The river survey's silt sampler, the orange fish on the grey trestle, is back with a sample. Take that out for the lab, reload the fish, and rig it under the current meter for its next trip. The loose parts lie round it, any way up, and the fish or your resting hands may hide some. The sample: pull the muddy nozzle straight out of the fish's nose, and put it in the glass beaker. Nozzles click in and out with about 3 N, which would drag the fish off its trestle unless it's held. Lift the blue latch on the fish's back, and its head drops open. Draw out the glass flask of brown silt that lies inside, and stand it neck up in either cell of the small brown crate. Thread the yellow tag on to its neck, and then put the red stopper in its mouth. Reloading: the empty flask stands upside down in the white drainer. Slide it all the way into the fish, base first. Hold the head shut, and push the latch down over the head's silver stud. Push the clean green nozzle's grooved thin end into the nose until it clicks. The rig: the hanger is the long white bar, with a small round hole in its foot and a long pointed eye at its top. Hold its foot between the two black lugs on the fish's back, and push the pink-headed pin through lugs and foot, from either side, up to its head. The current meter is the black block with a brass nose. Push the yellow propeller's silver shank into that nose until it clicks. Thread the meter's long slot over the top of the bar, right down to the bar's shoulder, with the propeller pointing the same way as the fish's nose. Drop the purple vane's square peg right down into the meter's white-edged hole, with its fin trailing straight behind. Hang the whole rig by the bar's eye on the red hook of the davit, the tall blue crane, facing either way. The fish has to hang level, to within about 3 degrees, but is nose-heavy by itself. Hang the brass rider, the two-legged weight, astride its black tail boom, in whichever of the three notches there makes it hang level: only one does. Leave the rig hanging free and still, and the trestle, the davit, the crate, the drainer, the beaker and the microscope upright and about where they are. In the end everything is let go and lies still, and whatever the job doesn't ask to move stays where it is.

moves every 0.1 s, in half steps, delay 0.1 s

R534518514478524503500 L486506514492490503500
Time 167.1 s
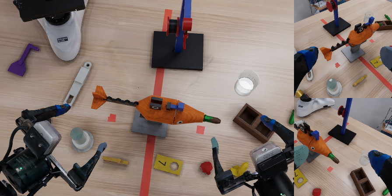C571 R542671296463530588590487542093e558639199 L475672298568532566570499428093e422639214

R568536528456548505500 L471514530487482506500
R579532534452556506500 L448520551479470513500
R577528539454554506500 L432528565470460518500
R580526542454554506500 L423532574466456520500
R580526546454554506500 L421532576466454518500
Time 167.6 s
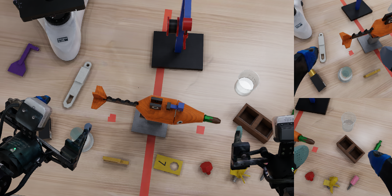C571 R562684300501571571600502497093e557645207 L461679310543556571588495452093e423643221

R545508537478530503500 L424532572468456518500
R514486531502506498500 L432528567470460516500
R500492512 L448520553477470513500
R499498504 L463514541485478510500
R498498502 L482510520491488505500
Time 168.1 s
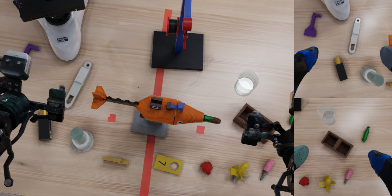C571 R568686304509578562599502483093e558650217 L445686324512575565599499483093e424651236

R500498502 L495502509
hold
hold
hold
R490502499500506514495 L512504497493514505500
R482506498500512528495 L524506495489528509500
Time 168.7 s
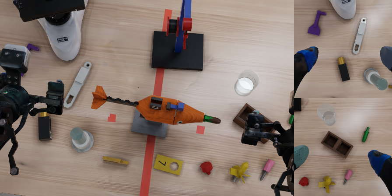C571 R567686304508578562599503483092e558650217 L444687325510577563599500484093e424651240

R473510497500522548488 L538504497482546516495
R467514494500528563490 L548508494476558521495
R461516493499530571485 L554504495475564523494
R459518491499530575489 L556506493473566526500
R459518493500532577484 L558504497475570523495
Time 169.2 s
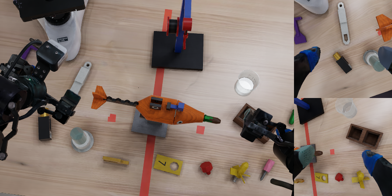C571 R559688303481575563581548467073e552653218 L456689322520590539580508440086e422649253

R457520493497532575489 L560506497473570524500
R455520494498532577484 L556506497475564523500e531474589
R455518492498532577489 L550504500476560521500e531466583
R459518491497530571486 L532504500482546520500
R461516493498528567490e438512518 L528502500488532514500
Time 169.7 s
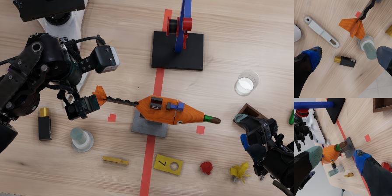C571 R547693301453552572518585451046e540657220 L470691320513599504530500405082e429644274

R469514496499522553491e444510521 L514502498493518507500
R476508501501518540495 L500500502498506502500
R488502501501510522500 Le491484507
R496502500499504508500 Le491484507
L494500503
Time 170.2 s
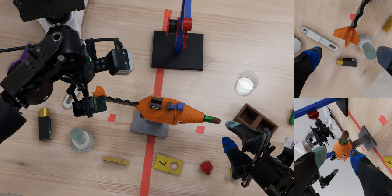C571 R542696300449539577489586449037e532658222 L473691319511599500521498402082e431640279

hold
hold
hold
hold
hold
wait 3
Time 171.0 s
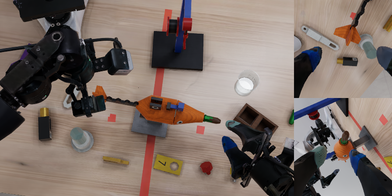C571 R542696300449539577488585449037e532659223 L473691320511599500521498402082e430640279

hold
R492514515502500502500 L502518500
R485526528 L502532498502498500500
R482526532504500501500 L499538492
R487512524 L505526491e495488507
R488510520e487502524 L505522495e494482513
R488510520e485502524 L498520502
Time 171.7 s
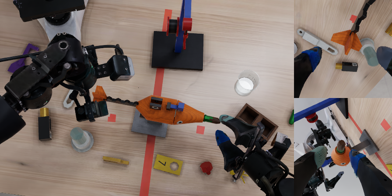C571 R539701305449537577487586450037e532659227 L474698319512599500522498402082e430640279

R489506522 L496522500502500504500
R492504517 L500518498
R497504510 L503512496e497488508
R499502504 L505512495e497486510
L502512502
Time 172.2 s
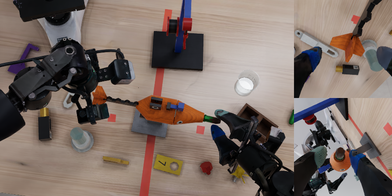C571 R538702308449536578486586451037e530660231 L474702319511599501521499402082e430638280

L498514502
L500514500
R500500502500500498463 L504510498500500500460
R498500500500500498463 L503506496500500500460
R498500500500500500478 L503504496500500498460
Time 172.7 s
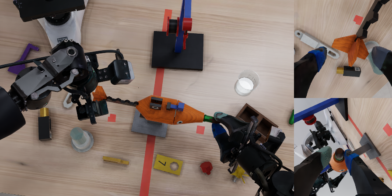C571 R538702308449536578486586451018e530660231 L473704320510599502523500403060e431638281

R498500500500500500487 L503502496500500500460
R498500500500500500487 L503502496500500500460
R498500500500500500487 L504502498500500500460
L502502498
L502502498
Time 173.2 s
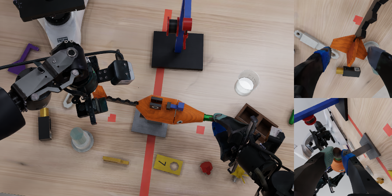C571 R538702308449536578486586451013e531660231 L473704320510599502524500403054e431638281

L502502498
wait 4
R514500496
R528500495
R539500493
R547500492
R561500490
R573500489500506496490 L494498503
R562498494499508494490 L487498506
